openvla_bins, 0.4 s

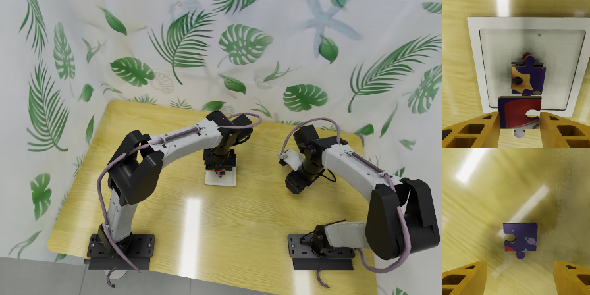R 264 119 849, -1 48 88, 77 -55 31, 49. L -8 69 850, -4 49 87, 100 5 2, 29. Camera 844, 1 -47 -88

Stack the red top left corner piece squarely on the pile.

128 128 128 128 128 128 134 127 135 140 128 127 128 63
